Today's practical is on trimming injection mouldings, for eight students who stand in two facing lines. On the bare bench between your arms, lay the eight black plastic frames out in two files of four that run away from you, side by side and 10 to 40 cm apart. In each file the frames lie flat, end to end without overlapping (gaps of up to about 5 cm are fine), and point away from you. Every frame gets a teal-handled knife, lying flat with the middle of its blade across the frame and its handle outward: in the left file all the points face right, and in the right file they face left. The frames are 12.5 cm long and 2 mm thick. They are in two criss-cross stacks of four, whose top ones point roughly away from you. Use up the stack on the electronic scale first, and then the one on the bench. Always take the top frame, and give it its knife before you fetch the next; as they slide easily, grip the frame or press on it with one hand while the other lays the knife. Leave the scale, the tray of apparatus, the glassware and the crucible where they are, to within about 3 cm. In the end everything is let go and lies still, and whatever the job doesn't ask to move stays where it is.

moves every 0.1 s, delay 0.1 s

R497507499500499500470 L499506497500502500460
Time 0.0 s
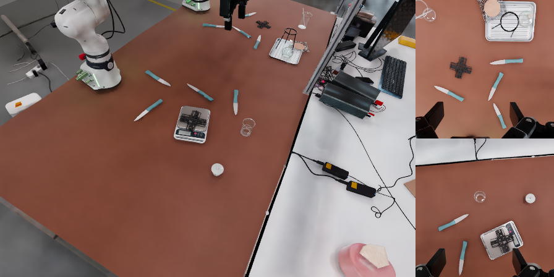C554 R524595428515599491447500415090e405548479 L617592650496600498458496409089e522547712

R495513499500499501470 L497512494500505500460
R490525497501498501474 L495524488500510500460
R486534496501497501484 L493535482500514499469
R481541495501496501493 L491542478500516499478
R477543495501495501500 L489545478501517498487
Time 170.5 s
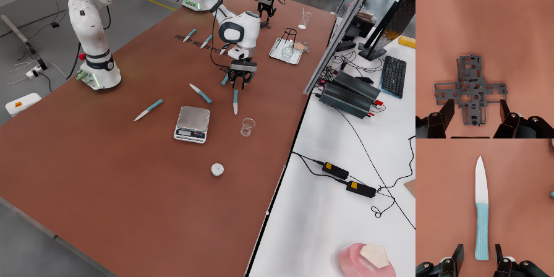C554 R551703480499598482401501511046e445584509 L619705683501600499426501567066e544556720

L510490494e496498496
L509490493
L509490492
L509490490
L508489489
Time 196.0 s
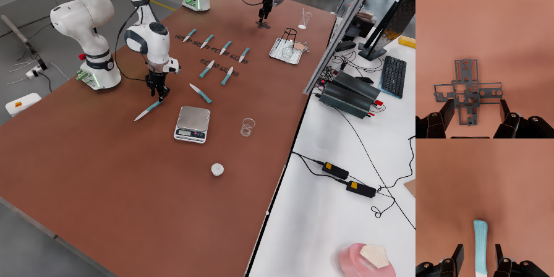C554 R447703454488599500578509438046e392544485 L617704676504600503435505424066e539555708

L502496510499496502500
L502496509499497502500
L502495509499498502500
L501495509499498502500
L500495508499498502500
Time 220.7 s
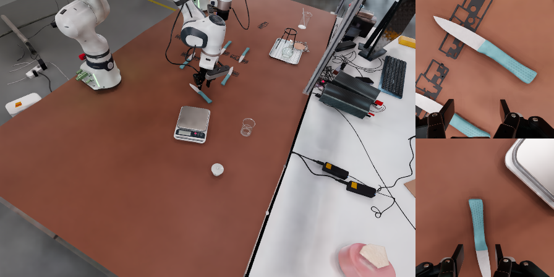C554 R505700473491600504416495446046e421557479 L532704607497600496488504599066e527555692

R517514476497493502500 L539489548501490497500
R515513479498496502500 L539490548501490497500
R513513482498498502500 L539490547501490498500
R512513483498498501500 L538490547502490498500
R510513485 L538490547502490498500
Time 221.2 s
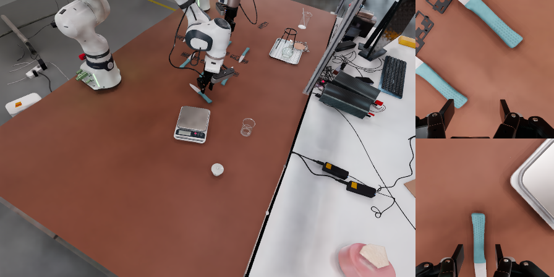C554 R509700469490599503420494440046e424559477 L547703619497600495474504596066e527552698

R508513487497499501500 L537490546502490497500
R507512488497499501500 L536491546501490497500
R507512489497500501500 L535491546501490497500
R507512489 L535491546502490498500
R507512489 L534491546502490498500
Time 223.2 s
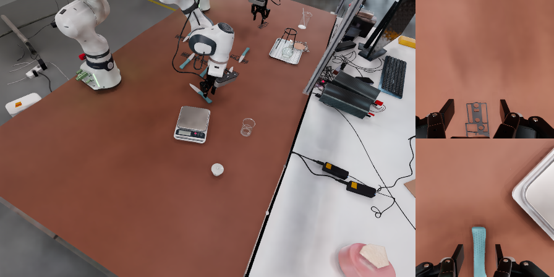C554 R512704465489599500420492440046e427562475 L606702667505600496426506567066e536552713

R497500501 L526499529501494503500
R498500501 L518499523501497503500
L514499520501499503500
L510499517502500503500
L507498515502501503500
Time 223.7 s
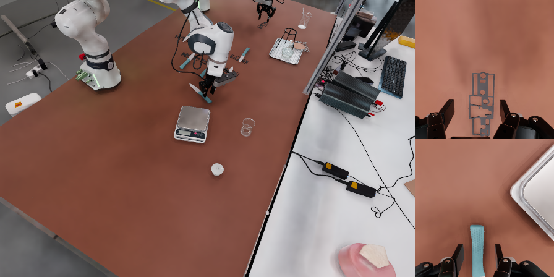C554 R511704465489599500420491440046e427561475 L617704675505600496420507560066e542555715

L505497514502502503500
L503497513502502503500
L502496513501502503500
L499496511501502503500
L499495511501502503500
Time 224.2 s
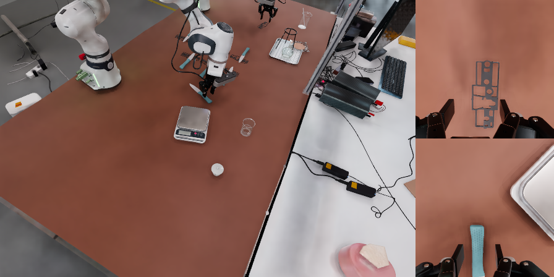C554 R511704465489599500420491440046e427561475 L622705678505600496420506560066e544556716

L499495510502502503500
L497495508502502503500
L497495508502502503500
L497495509501502503500
L496495508501502503500
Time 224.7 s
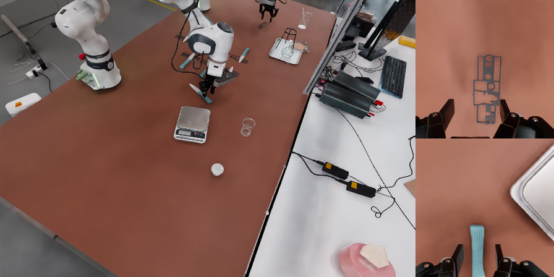C554 R511704465489599500420491440046e427561475 L624705679505600496420506560066e545557717

L495494508501502503500
L493494507501502503500
L493494506501502503500
L492493505501502503500
L492493505501502503500
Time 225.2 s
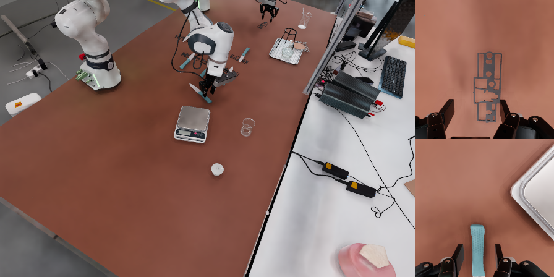C554 R511703465489599500420492440046e427561475 L624706680505600497420506560066e546558717

L493493504
L494493502
L495493500
L496494499
L497496499
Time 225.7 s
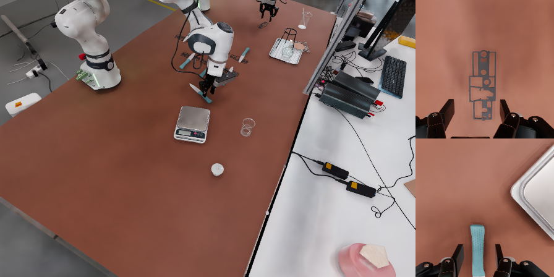C554 R511703465489599500420492440046e427561475 L623705681502600497421503562066e545557718

L497499500
L497501501
L497502502
L498501501
hold
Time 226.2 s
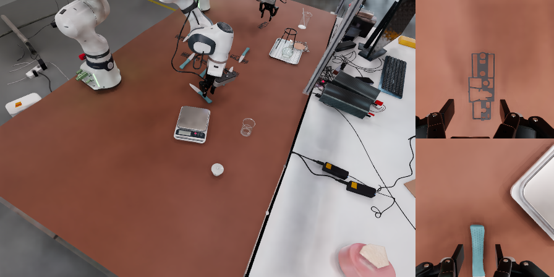C554 R511703465489599500420492440046e427561475 L622704681502600497421503562066e544556718

hold
hold
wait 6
R501510500 L495503492
R502520501500499500500 L489505485
R502528501 L483509478
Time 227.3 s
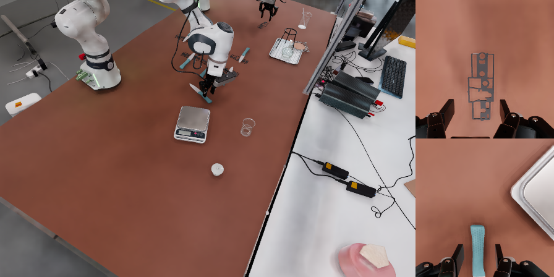C554 R511704465489599500420492440046e427562475 L622704681502600497422504562066e544556717

R503532500 L481512474
R503531499 L482512475
R504523498 L488510482
R505515497 L494513489
R505509496 L499515495
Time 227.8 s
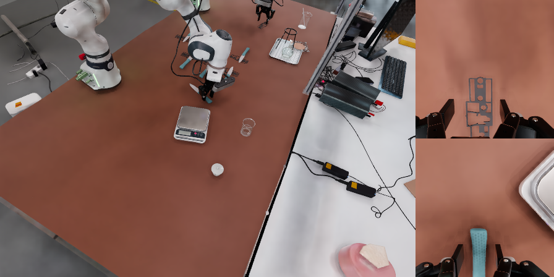C554 R510711467489599502420492440046e431565474 L615706674502600496422504563066e544556715

R504506495 L501517497
R503505496 L502519497
R501504497 L502519497
R501503499 L502518496
L503518496
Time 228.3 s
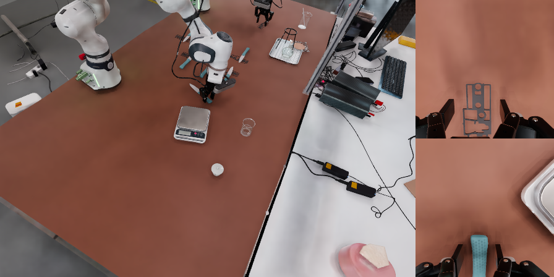C554 R511713465489599501421492439046e432566473 L614710673502600496422504562066e546558714

L504516496
L504513496
L505510497
L506508497
L506507498
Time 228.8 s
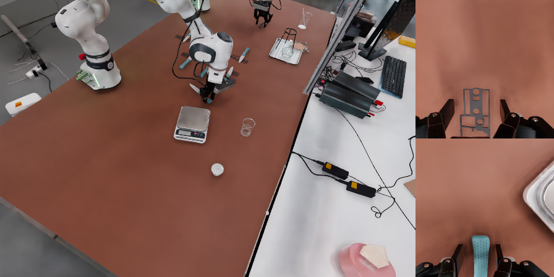C554 R512713465489599500421492439046e432567474 L613713673502600496422504562066e547559714

L506507498
L506507497
L505505497
L503504498
L502501499
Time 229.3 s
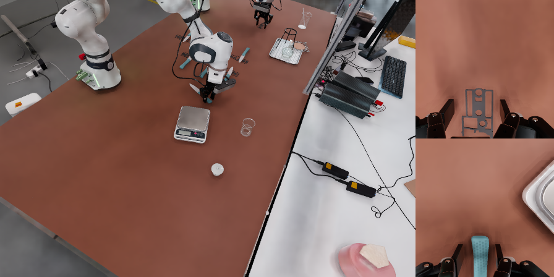C554 R512713465489599500421492440046e432567474 L615714672502600497421504562066e549560713

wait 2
L499498501
L498498501
L498499501
L498499501
L498499501
L498499501
L498499501
R499499501500499500460 L498499501501500500460
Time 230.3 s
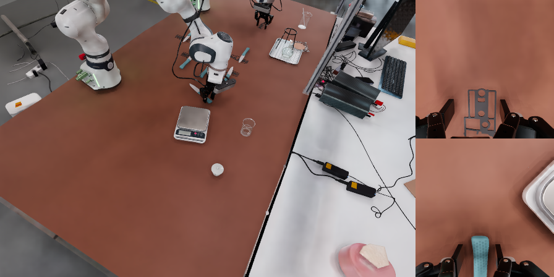C554 R512713465489599500421492440046e432567474 L615715672503600497421504561066e549561712

R499499501500499500460 L498499501501500500460
R499499501500499500460 L499499501500500500460
R499499501501500500467 L498501501500500501460
R499499501501500500477 L498502501500499501460
R499499501501500500477 L498502501500499501460
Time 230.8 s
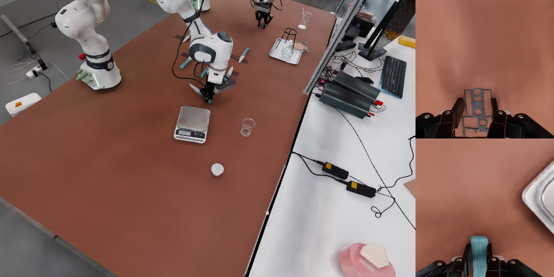C554 R512713465489599500421492439023e432567474 L615714672503600498421504562042e549560712

R499499501501500500477 L498502501500499501460
L498502501500500501460
L498502501
L498502501
L498502501
L498502501
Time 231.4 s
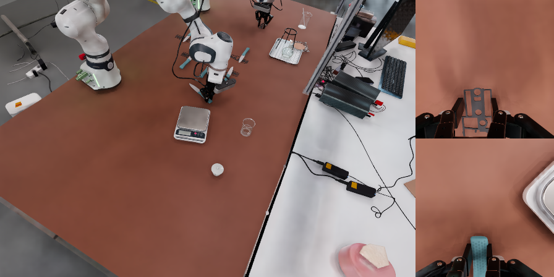C554 R512713465489599500421492439023e432567474 L615714672503600498421504562042e549560712

L498502501
L498502501
L498502501
L498502501
L498502501
L498502501
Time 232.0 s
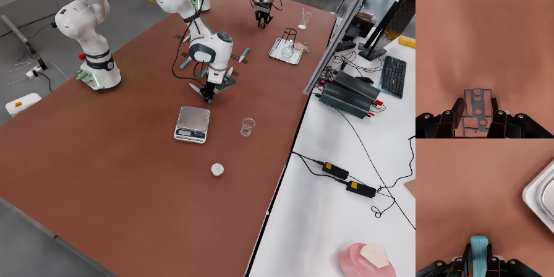C554 R512713465489599501421492440023e432567474 L615714672503600497421504561042e549560712

L498502501
L498502501
L498502501
L498502501
L498502501
L498502501
L498502501
R500496500 L498498501
R500493500 L498494501
R498483501 L497484500
R496475503 L496474499
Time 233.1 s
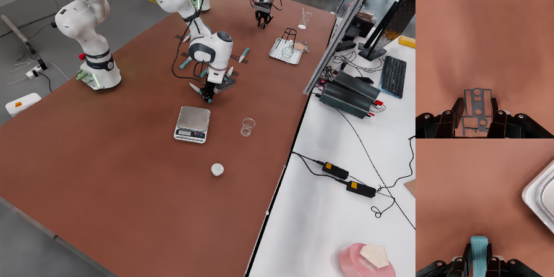C554 R512712465490599501421492439023e431566474 L615714672502600498421503561042e548560712

R487472513500505501490 L487466493500504500490
R478472522500511500490 L479459488500507498490
R469480530499516500490 L469461483500510498490
R463487534498519501490 L462466481500512498490
R462494537498521500490 L458473481500513498490
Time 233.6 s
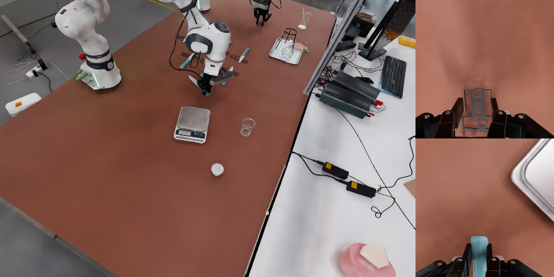C554 R505704472489599503415492448023e424559477 L607706667500600498424502565042e541555712

R464498538498522499490 L458479481500513498490
R466500537498523499490 L458483481500513497490
R467501536498523498490 L460485479499513497490
R468500536498523498490 L461486476499513496490
R469500536498523498490 L462486474498513496490
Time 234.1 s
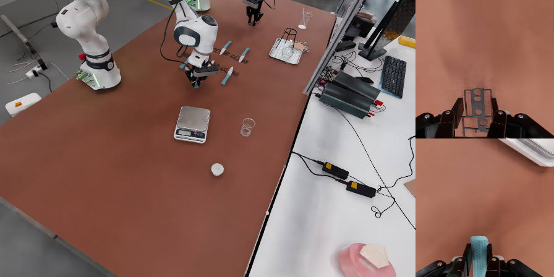C554 R493704485488599505406490468022e418554483 L591704661498600499433500574042e533551711

R469499537498522498490 L463486474498513495490
R469498537498522498490 L464486473498512495490
R470498537498522498490 L464487474498512495490
R470498537498523497490 L464487473498512495490
R470498537498523497490 L464487472497512495490
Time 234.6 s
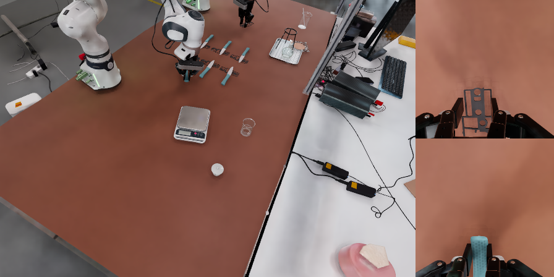C554 R480706498489599507401489492023e412550488 L574704653497600499444499583042e527549708

R470498537498523497490 L464487472497512495490
R470497537499523498490 L464487472497512495490
R471497537499522497490 L465487472497513495490
R473496537499522497490 L465487471497513495490
R474497536498522497490 L464487470497513495490
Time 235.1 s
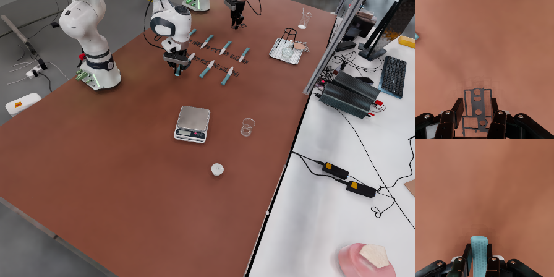C554 R467707511491599510402489518023e405548493 L558704645497600499456499590042e521548706

R475496536498521498490 L465488470497512495490
R479496531498518497490 L464488470497512495490
R484496527499516497490 L464488469496511495490
R489496523499514497490 L464488469496511495490
R493496519500510497490 L463488468496510495490
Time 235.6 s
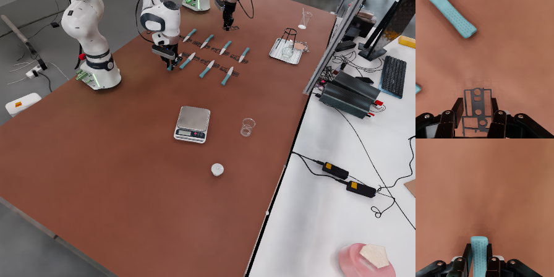C554 R456707522493599510408490538023e400546497 L542704637496600500471499596042e516547703

R497496516500507497490 L463489468496511495490
R499496515500505497490 L463489467496511495490
R501495514500504498490 L463490466496511496490
R502495513500504498490 L463490464496511496490
R504495512500503498490 L462490462496511497490
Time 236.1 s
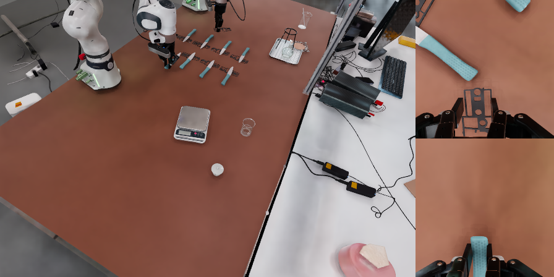C554 R453708525493599510410490543023e398546499 L527703630498600500483500599042e513547701

R504495510500503498490 L460491460496511498490
R505496510500503498490 L458492460497511499490
R505496509500503498490 L457493460497511499490
R505496509500502498490 L457493461498511499490
R505495509500502497490 L456493461498511499490
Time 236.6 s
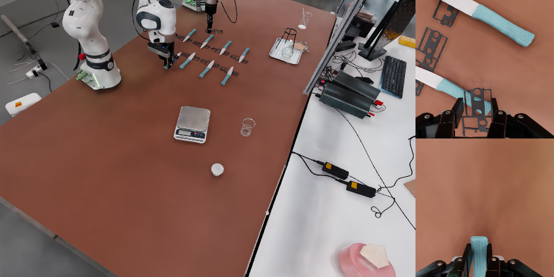C554 R453707525493599510411490543023e397546499 L512703622499600498497502600042e513548697

R505496509500502498490 L456493461498511499490
R504497507 L457493461498511499490
R503498503 L457494461498511500490
R503499501 L457494460498511500490
R502500500 L457494460498511500490
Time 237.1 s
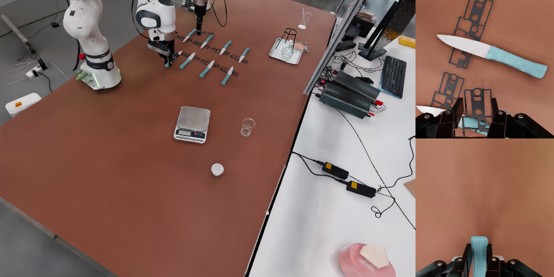C554 R453706528496599510411492545023e396545499 L495702613499600499511501599042e514551691

L457495460497511499490
L457495460497510499490
L457495460497510499490
L457496460498510499490
L457496460498511499490
